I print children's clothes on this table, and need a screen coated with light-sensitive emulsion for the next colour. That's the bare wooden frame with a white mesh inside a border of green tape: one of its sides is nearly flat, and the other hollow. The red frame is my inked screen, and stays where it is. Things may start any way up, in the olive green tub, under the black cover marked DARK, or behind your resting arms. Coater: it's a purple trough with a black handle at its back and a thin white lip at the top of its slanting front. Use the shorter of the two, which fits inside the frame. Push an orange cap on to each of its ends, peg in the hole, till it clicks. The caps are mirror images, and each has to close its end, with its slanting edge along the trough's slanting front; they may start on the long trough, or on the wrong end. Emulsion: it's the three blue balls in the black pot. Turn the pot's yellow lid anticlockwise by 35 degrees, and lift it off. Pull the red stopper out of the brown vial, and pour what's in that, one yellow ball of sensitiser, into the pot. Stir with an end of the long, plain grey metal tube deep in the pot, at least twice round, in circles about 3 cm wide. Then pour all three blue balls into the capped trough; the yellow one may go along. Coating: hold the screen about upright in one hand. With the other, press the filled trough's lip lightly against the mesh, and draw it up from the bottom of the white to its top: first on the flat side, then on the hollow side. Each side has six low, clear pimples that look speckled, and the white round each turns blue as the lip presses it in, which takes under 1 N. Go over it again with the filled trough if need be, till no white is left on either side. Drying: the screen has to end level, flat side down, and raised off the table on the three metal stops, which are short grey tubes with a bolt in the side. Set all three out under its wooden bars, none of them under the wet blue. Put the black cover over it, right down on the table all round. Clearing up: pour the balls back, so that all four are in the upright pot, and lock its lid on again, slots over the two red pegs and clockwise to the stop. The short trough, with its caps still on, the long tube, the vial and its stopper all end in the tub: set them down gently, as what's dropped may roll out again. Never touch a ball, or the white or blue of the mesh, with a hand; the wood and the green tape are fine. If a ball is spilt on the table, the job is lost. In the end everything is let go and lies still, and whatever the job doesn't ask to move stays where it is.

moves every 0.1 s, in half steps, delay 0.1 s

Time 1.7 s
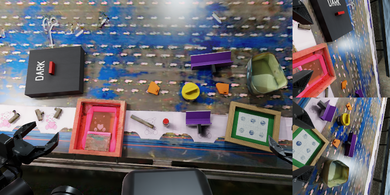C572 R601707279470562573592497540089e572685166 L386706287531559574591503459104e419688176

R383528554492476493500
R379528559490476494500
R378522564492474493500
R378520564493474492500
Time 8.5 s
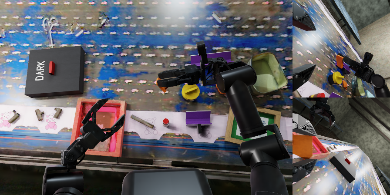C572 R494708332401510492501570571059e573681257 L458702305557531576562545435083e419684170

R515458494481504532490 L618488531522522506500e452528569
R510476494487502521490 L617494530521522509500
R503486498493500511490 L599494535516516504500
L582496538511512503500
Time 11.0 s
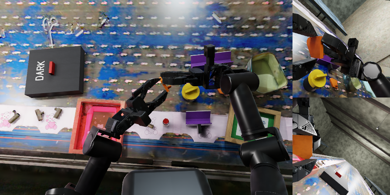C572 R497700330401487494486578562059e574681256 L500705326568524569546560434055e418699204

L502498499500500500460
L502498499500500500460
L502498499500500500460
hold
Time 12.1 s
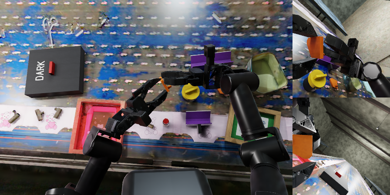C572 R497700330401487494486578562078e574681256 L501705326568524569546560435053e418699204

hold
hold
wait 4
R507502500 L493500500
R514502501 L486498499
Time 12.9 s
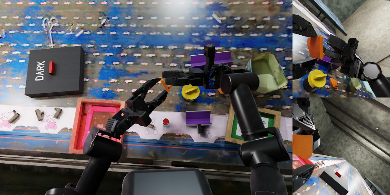C572 R497700330401487494486578562084e574681256 L501705326568524569546560434053e418699204

R536504502 L465496499501502502490
R550506503 L452496498502502503490
R561512502505498497500 L436492500511506515490
R561512497510494497500 L432488495517514522490
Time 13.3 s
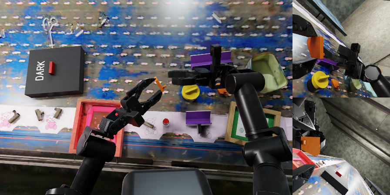C572 R504701330401487493486577562084e576679257 L494703325569523568543562435053e413697203

R554516485523480491500 L423484498527522535490
R544520472534470487500 L422484501532526544490
R533522465547460485500 L420480505537528548490
R525524455554454482500 L421476504538528550490
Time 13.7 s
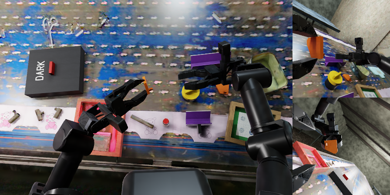C572 R515704325403496475478564574084e578673262 L481699323575527561515582445053e396688207

R530532452555452475500 L420476505538528550490
R538540446557448471500 L421474507538530550490
R542544441562444471500 L419472508540528549490
R542538445558446473500 L420470509539528547490
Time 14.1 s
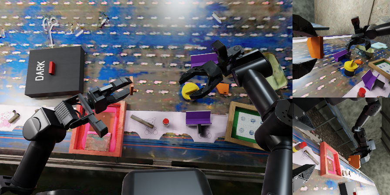C572 R519709316418524449458535584084e580662270 L467694322576538553475592471053e381675215

R533528449555448480500 L428472507534526543490
R527522452557450483500 L433472509532522539490
R527520452557450483500 L453478506522516526490
R529518451555448484500e557434490 L467484507514510517490
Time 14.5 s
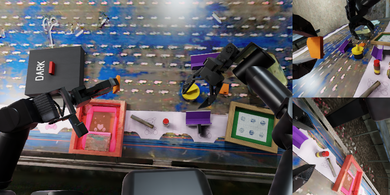C572 R527717305446560441432510572084e588653270 L454690322574547548446584499053e373663220

R527518452555448484500e555432487 L483492507507504508490
R534520450555448480500 L492492507
R528516449554450482500 L498496504
R525514448555450484500 L498496504
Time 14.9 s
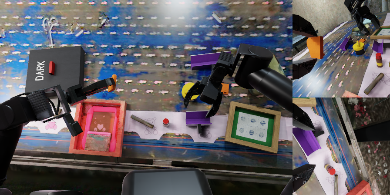C572 R533723296476587458410496543084e600642266 L451689323573549548442581504053e372660222

R524518449553450483500 L498496504
R519522450551452484500e545500451 L499498503
R514532457538464490500e533516458
R506540459525474495500 L499498503
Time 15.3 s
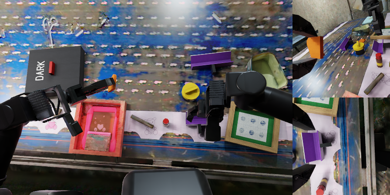C572 R539728289498600491400498509084e609638258 L451688323573549548442581505053e372660222

R503536477512486497500 L498498504
R500530479 L498496504
R500518493 L497498502
R501508495
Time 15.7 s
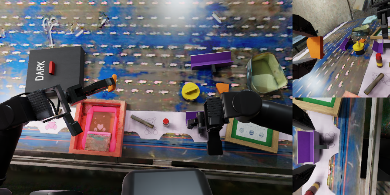C572 R540734285500600500400500500084e611641254 L451688323573549548442581505053e372660222

hold
hold
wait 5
R499506498502500499460
R499510498502500499460
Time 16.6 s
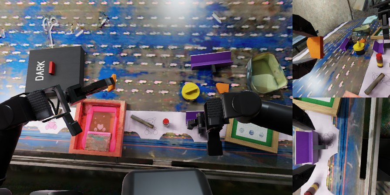C572 R540735285500600500400500500081e611641254 L451688323573549548442581505053e371660222

R496518493500500500464
R496524493502500499482
R499540494501500497494
R499552494
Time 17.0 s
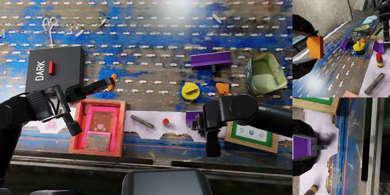C572 R540739285501600502400501500043e610643254 L451688323573549548442581505053e371660222

R500558496
R502560496
R502542496
R501526497e495520496
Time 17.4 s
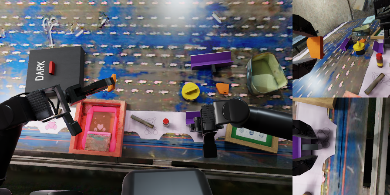C572 R540750284501600501400501500043e608647255 L451688323573549548442581505053e371660222

R498510501e499514494
hold
hold
hold
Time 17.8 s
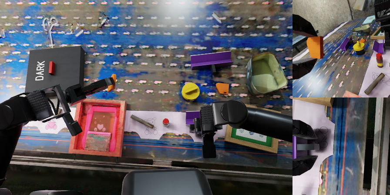C572 R540752284501600501400501500043e608650255 L451688323573549548442581505053e371660222

hold
R500500500500500500460
R500500500500500500460
R500500500500500500467
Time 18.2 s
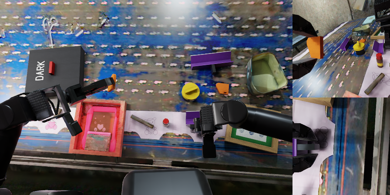C572 R540752284501600501400501500023e608650255 L451688323573549548442581505053e371660222

R500500500500500500486
R500500500500500500486
R500500500500500500486
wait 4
R500492500 L512498500
R500484500 L525498499
R498464504501500502490 L554492497
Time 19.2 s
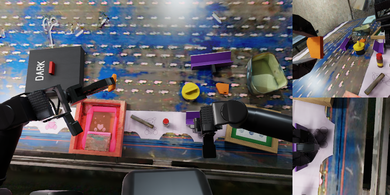C572 R540752283501600500400501500014e608649255 L452688323572549548442581504053e372660222

R493448508502500503490 L574488496
R475434521503500512490 L597486492
R461426529502500520490 L609486492
R443418545504500528490 L602488492
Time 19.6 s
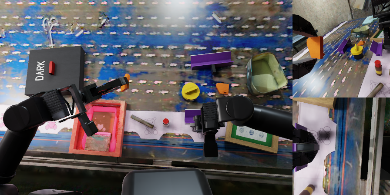C572 R536742285496600500400496501014e609646254 L466688322571550549441581503053e374664226

R427416554506502534490 L589490494
R424416560507502535490e495496507 L566498499
R424418560504502535490e492504509 L551502496
R418420554503502537490 L530504499
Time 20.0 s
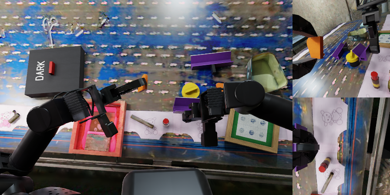C572 R522725294472596502404472501014e609643256 L481689322572550548441581504053e380671231

R420420553503502537490 L520502498
R429426548503502533490 L510498501
R434430550504502530490 L505496501
R453450534503500521490 L503496501
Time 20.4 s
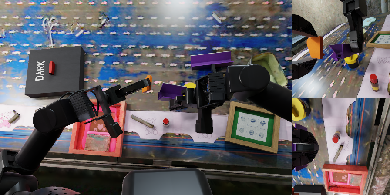C572 R506711304449586504414449502014e607643259 L484690321573549548442581504053e382673232

R472466523503500512490
R485482511501500506490e495510503
R494490506e497510499
hold
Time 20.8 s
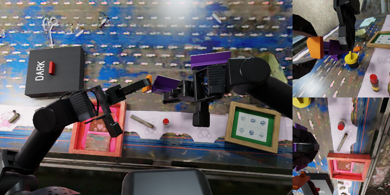C572 R501705308442581505419442502014e605644261 L484689321573549548442581505053e382673232

hold
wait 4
L504500502501498502490
L506500503
L513500502503500501490
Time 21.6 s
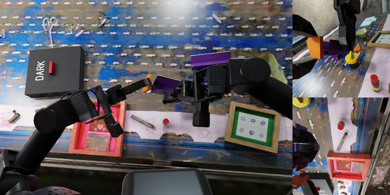C572 R501705308442581505419442501014e605644261 L485689322572550549441581504053e383674232

L514502504
L514504501
L513506502
L514508501
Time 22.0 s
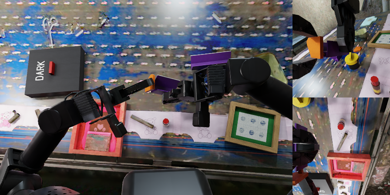C572 R501705308442581505419442501014e605644261 L488690322572549549441581505053e384676233

L514510501
L516512500
L516512500
L512510500
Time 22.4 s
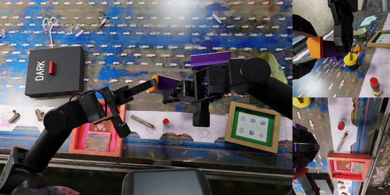C572 R501705308442581505419442501014e605644261 L490692322571549550441580505053e386678234

L507504500
L502502499
R496498498 L499500498
R496498498
R496498498
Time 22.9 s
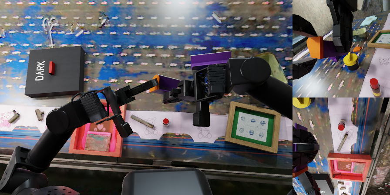C572 R501705308442581505418442502014e605644261 L491693322571549550441581505053e387678234

hold
hold
L501500497501500502514
L501500497501500502514
L502500499500500500512
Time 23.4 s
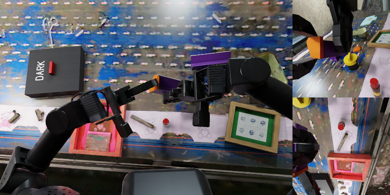C572 R500705308442581505419442501014e605644261 L491692322571549550441580505058e387678234

R507504505 L500502500500500500505
R508504507
R507502505
R505502504
R505502504
R505502504
R505502504
R514512496500500493490 L494498497
R523522489500498488490 L487494494
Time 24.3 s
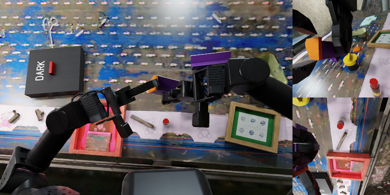C572 R500705307442582504418442501014e605644261 L491693322571549550441580506066e386678233

R543544470500492477490 L475482485
R564564458502488467490 L465476476
R573576446502484460490 L459474473
R580582442502482455490 L458474471
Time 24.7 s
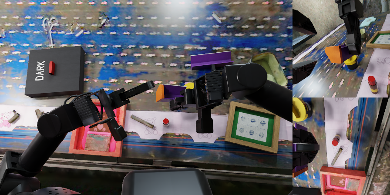C572 R511716301459591502409459495014e605645260 L486689318572549550441581506066e382674230

R578582439502482455490 L466482478
R578584439501484458490e497532490 L475488485
R561582446499486466490e494542490 L486494492
R546580452498490473490 L495498496
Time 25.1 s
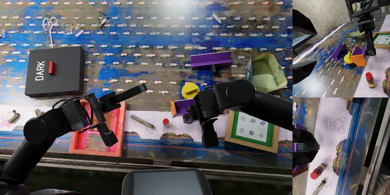C572 R528732291490599501402490483014e605648259 L480685315571549550441580505066e377669225

R527558471500494484490
R511538480498498492490
R500518493
R501508497
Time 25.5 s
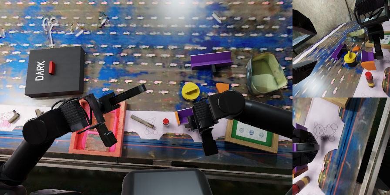C572 R533742285500600501402500479014e604652258 L480685314571549550441580505066e377668224

hold
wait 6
R501512502498498501490
R503524505
R504538502
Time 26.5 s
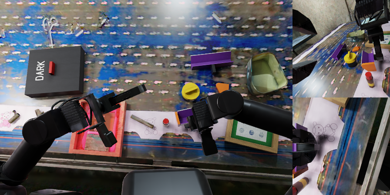C572 R533745286500600500402500479014e603653258 L480685314571549550441580506066e377668224

R502544499
R499532494
R499516494
R499506498
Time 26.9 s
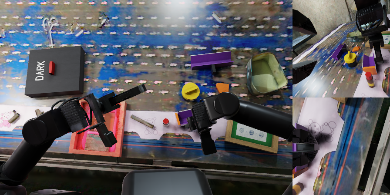C572 R534751286500600500402500479014e602656258 L480685314571549550441580506066e377668224

hold
hold
hold
hold
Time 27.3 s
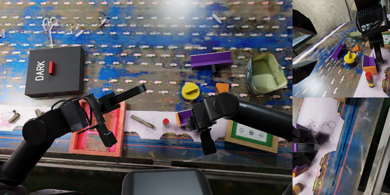C572 R534752286500600500402500479014e602656258 L480685314571549550441580506066e377668224

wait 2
R499500498500498500526
R499500498500498500526
R500500500500500500523
R500500500500500500509
hold
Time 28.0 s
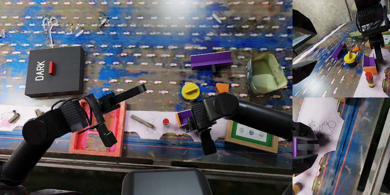C572 R533752286500600500402500478037e602656258 L480685314571549550441580506066e377668224

hold
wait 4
R498492501
R498484501
R500462504
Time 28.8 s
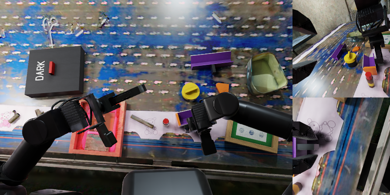C572 R533752285500600499402500478038e602656258 L480685314571549550441580506066e377668224

R503446505
R514444524507504500500
R527448538512508500500
R550460566519514501500
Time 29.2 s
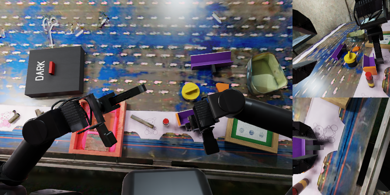C572 R535743287500600501402500480038e605652257 L480685314571549550441580506066e377668224

R565470587526518501500
R579478600531522501500e536490458
R582482602532524500500e533496458
R585488599531526501500
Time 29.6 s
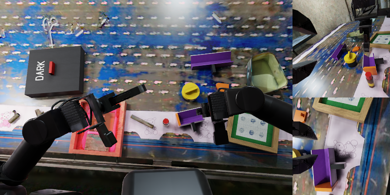C572 R548737305501598521400502492038e611648251 L480685314571549550441580506066e377668224

R585490599531526501500
R587492598528524500500
R581496592528522500500
R566508577522518499500
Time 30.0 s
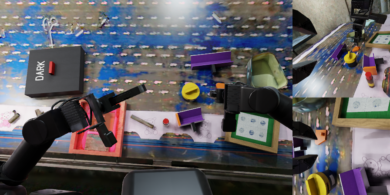C572 R564735326505591541400502509038e615647246 L480685314571549550441580506066e377668224

R550524559514514501500
R527528535507508500500e491524501
R513528515e489524502
R499518503
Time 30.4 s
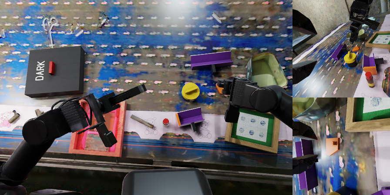C572 R573739337509587549401501517038e614650245 L480685314571549550441580506066e377668224

R500506500
hold
hold
hold
R501502502500502500540
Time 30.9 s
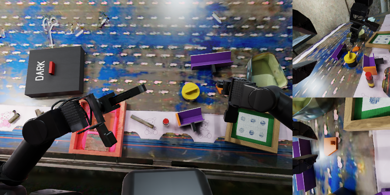C572 R573741337509587549401501517038e614651246 L480685314571549550441580506066e377668224

R502506503500502500540
R503512505501502502540
R503516505503502501522
R504532507500502500511
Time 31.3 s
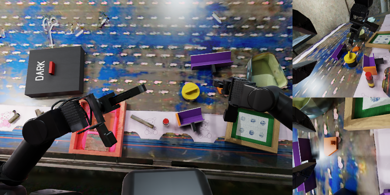C572 R573742338509586550402500518080e613652246 L480685314571549550441580506066e377668224

R501548509
R504556514
R504560514
R503544510
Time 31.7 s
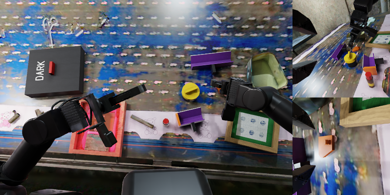C572 R574751341509586550402500519087e610655248 L480685314571549550441580506066e377668224

R502528503
R501512502
R502506499
hold
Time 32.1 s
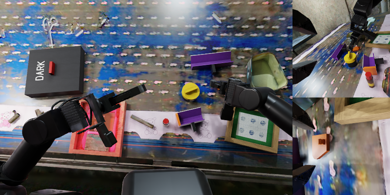C572 R574755342509586549402500519087e608658250 L480685314571549550441580506066e377668224

hold
hold
R499502498500502500460
R500502500500502500460
R499502498500500500460
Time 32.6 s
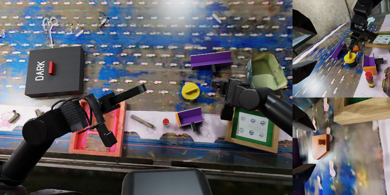C572 R574756342510586549402500519072e608658250 L480685314571549550441580506066e377668224

R499500498500500500460
R499500498500500500460
R499500498500500500460
R499500498500500500460
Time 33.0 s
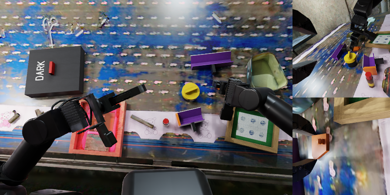C572 R574756342510586550402500520059e608658250 L480685314571549550441580506066e377668224

hold
hold
hold
hold
R500492500 L500504500497498495516
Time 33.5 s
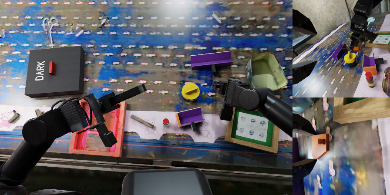C572 R574756342510586550402500519059e608658250 L480685314571549550441580506066e377668224

R500486500 L501508502493496488516
R498464501 L503520501483490475513
R497444506500502500490 L504528502478486466505
R486416508496506505490 L504538500470484457500
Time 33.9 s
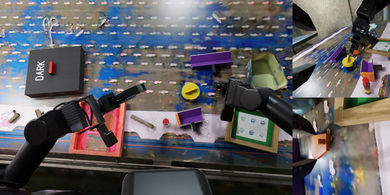C572 R574752341510587548402500520059e609656249 L481687314575544550451587498081e378671221

R475400505491510508490 L503544501466482450500
R466382508486518512490 L502548503466482450500
R456376504481524515490 L505550501465482451500
R443378505478526517490 L511546503467484452500
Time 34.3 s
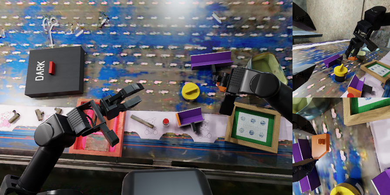C572 R569734338509593536405497532059e610651252 L482693315582527551485595474082e385679212

R437386502477528520490e467496540 L515542505469484455500
R431410501472534523490e460504542 L522534510476488467500
R423434494467540526490 L528528516484490477500
R422458492464542526490 L527512519492494486500
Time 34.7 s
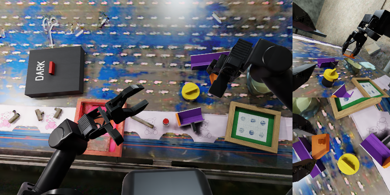C572 R556715335501599513416494554059e604649259 L485701316582514555514589456082e392686208

R417468493462542527490 L523504516497498495500
R417478488460542528490 L511500512
R415480489460542528490e461494532 L503500505
R416482486460542528490e465492527
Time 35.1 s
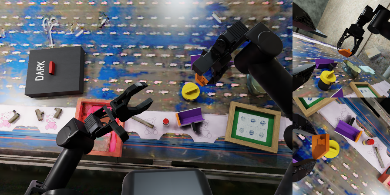C572 R539709332481597486438499579059e594651267 L489702318582512556518587454082e396689209

R421484488460542523490
R419488487459542526490
R417492484460544528490
R417504484458544527490e477520504
